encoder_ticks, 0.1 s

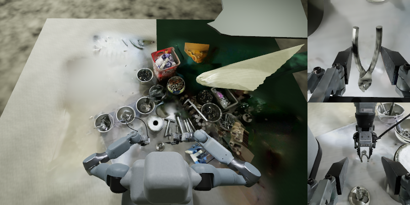R joints -64 20 -2 119 30 -4 -47, 261 -71 349, 1 84 -54, 100 -1 1, 50. L joints 49 -44 27 -104 15 39 52, 272 103 108, 0 -29 -96, -100 1 0, 39. Camera 60 46 1557, 41 -1 -91, -1 -100 1
1324,2274,2030,3406,2389,1997,1509,50,2606,1548,2351,866,2215,2487,2636,39

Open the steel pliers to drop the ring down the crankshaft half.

1324,2273,2031,3411,2393,1999,1508,50,2613,1514,2359,920,2254,2485,2630,0
